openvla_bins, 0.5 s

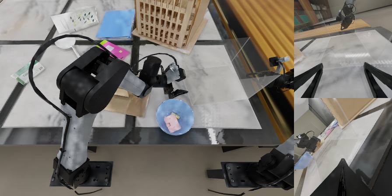R 506 -111 650, -84 -28 47, 54 -23 81, 0. L 165 -74 612, 94 -1 33, 12 94 -32, 98. Camera 556, 0 -50 -87

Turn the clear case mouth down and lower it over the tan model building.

127 128 128 128 127 129 0 128 128 128 128 128 128 255
